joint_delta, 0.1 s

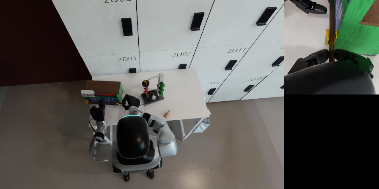R joints -47 -4 60 29 27 40 -47, 350 80 47, 18 72 -67, 98 -10 16, 8, tips -13 78 124, -13 95 122, -50 44 58. L joints -13 26 -27 38 41 8 72, 353 217 55, 85 -10 -51, 51 -4 86, 17, tips 8 71 122, 9 94 127, 46 41 54. Camera -126 -34 1085, 46 -1 -89, -7 -100 -2

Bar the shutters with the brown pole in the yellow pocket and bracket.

R500500500500500500500492i500500500m500500500 L501505506498497502500506t500501500i500499500
